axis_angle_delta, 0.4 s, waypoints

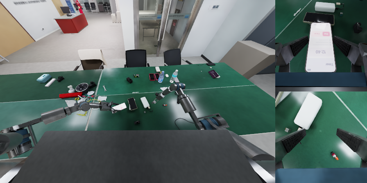R 541 -200 83, 23 25 -94, 77 -64 1, 92. L 454 208 79, 28 -65 -71, -91 -41 3, 78. Base. Camera 56 -2 882, 62 0 -79, -1 -100 0

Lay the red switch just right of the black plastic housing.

right position: -1.4 -9.3 -0.6; rotation: -0.09 0.05 1.00 23.6; gripper: 8.0
left position: 5.6 -8.2 -0.2; rotation: 0.03 -0.04 1.00 12.3; gripper: 3.7
